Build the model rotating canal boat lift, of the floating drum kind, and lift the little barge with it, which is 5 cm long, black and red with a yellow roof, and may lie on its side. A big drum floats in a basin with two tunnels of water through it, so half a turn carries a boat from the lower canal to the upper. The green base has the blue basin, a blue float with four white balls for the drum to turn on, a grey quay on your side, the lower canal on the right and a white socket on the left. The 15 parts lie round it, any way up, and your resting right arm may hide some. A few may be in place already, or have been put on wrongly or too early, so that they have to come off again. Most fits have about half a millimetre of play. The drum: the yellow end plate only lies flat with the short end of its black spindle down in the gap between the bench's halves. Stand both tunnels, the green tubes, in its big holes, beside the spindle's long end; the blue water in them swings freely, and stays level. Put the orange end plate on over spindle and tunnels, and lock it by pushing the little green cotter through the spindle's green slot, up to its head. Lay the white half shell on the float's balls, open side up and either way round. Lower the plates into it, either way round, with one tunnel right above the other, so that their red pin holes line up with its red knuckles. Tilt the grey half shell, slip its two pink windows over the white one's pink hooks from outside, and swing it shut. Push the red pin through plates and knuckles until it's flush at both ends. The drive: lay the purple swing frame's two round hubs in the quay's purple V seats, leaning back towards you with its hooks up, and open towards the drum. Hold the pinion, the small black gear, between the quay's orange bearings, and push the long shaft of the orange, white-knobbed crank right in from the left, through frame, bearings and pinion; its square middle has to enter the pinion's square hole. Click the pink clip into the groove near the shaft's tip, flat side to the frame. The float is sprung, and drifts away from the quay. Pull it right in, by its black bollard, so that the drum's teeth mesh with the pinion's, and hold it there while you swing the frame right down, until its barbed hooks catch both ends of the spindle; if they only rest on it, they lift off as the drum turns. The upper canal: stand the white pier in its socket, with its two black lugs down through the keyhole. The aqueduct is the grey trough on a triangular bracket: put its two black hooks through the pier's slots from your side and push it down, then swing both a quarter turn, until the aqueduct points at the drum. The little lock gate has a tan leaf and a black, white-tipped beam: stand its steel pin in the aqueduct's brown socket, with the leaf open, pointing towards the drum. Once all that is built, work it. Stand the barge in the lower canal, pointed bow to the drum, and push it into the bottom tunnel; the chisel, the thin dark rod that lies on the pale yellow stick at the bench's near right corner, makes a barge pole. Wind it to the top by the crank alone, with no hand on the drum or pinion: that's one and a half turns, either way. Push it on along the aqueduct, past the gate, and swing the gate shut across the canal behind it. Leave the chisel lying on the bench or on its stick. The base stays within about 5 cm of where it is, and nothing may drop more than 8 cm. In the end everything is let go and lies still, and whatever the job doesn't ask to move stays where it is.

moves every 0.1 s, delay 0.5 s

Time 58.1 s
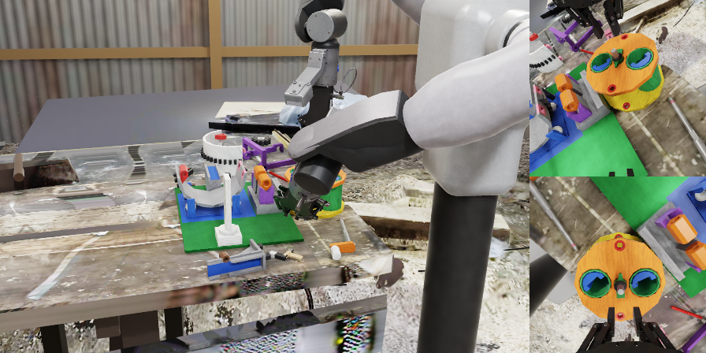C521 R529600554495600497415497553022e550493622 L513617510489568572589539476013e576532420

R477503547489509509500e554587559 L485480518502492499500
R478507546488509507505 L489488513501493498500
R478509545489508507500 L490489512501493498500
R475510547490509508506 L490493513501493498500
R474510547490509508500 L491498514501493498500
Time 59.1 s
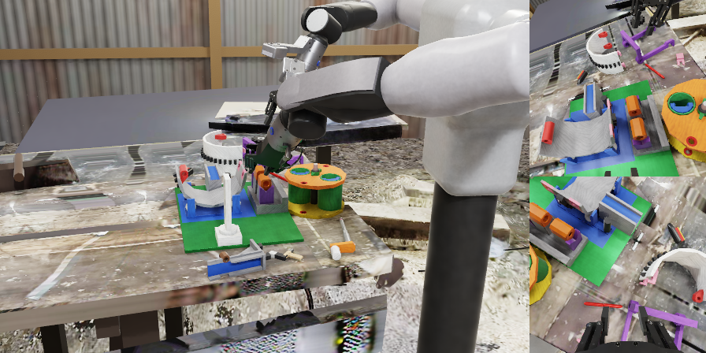C521 R504599597453584472434487574035e594537667 L496600525471567569595529512023e570530424

R484515526494506506500
R486511518494505505500
R487510516495504504500e491489501
R488510512495504505500e489488501
R489512507495505505500
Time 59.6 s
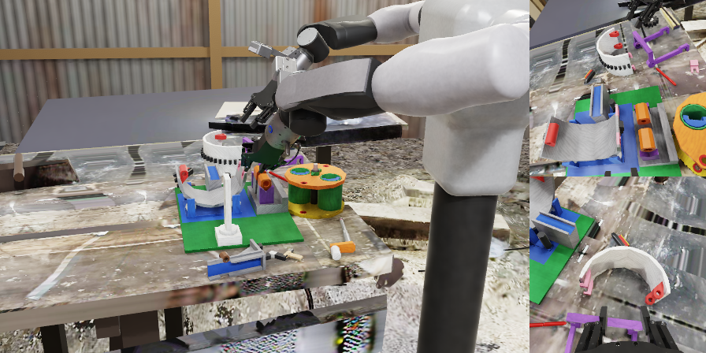C521 R489603619435568465446491584039e606543667 L494601529468567567595527519023e566531426

R493512505496504504500
R494509503497503503500
R496507503498502502500
R497505501498501501500
R499503501
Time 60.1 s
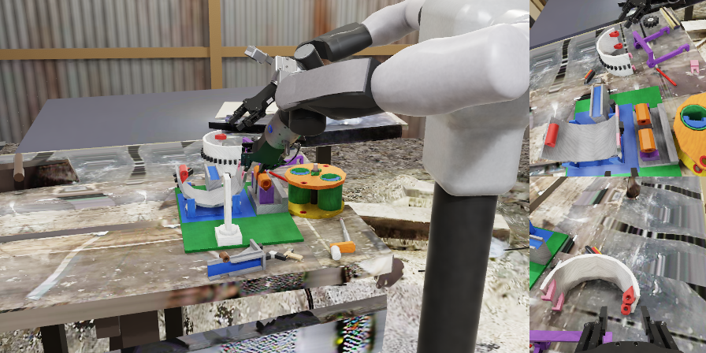C521 R481607626425556464454495589039e603540667 L494601529468567567595527519023e566531426

R500502501
hold
hold
hold
hold
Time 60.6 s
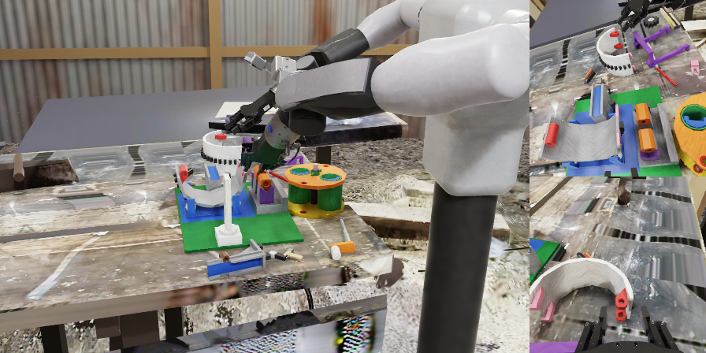C521 R478610627421550464458497590039e600539667 L494601529468567567595527519023e566531426

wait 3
R497502499 L498504504
R494505497 L496508508501500499500
R493507496 L497510511
R494507496 L496509510
R494506497 L497508509
R494505497 L497508508
R494504497 L498507508
R495504497 L498507508
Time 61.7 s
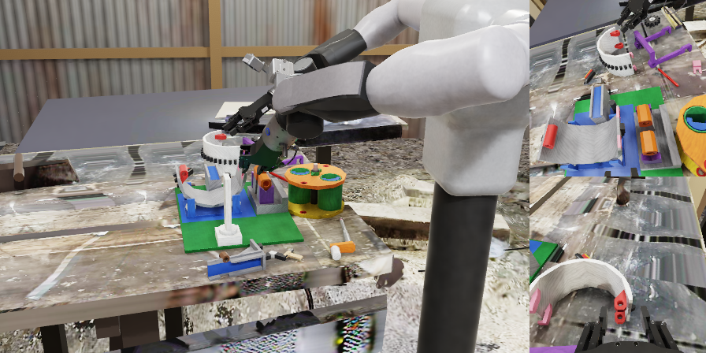C521 R477611627421550465458498591039e597538667 L493602530468567567595526519023e565531427

R495504498 L498506507
R496504498 L498505506
R498502499 L499502504
R500501499500500500485e502504500 L499502504
R500500500500500500485e503505500 L498503504
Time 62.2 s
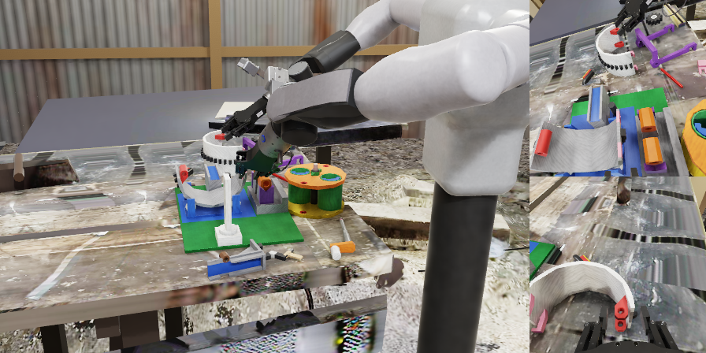C521 R473613625421550465458498591039e591537667 L491607534468567567595526519023e560533431

R502503501500501499490 L499504505
R503504501 L499503505
L499503505
R500499499 L499502504
L499503504
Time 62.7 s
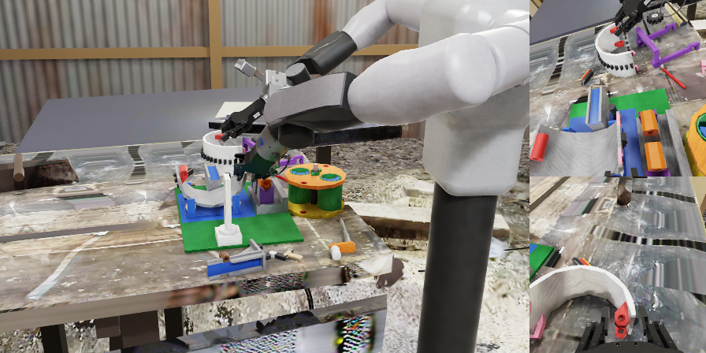C521 R471614624421549464458497591030e588536666 L490609536468567567595526519023e558534432

L499503504
R500500500 L499503504
R499500500 L499502504
L499502504e499507502
L499502504e499506501
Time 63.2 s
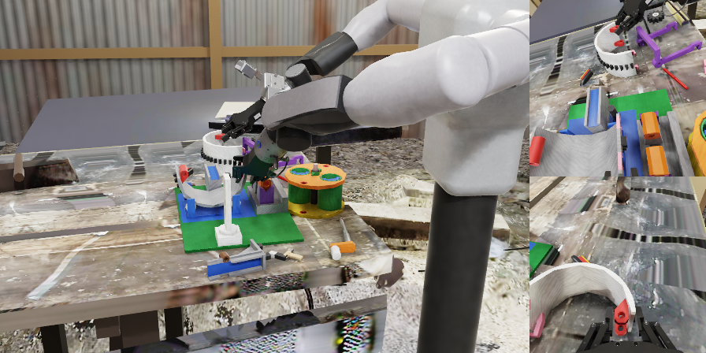C521 R472615625421550465459498591025e589537666 L489610538468567567595526519023e556535434

L500503503500500500486
L500502503500500500486
L500502502500500500482
L500501501500500500490
L500500500500500500495
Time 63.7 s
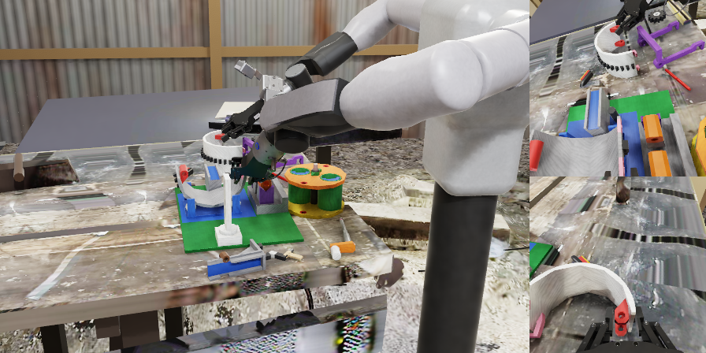C521 R472615625421550465459498591025e589537666 L488612540468567567595526519023e555537435

L500500500500500500495
L500500500500500500495
R500500499500499500475
R500500499500499500475
R500500500500500500477
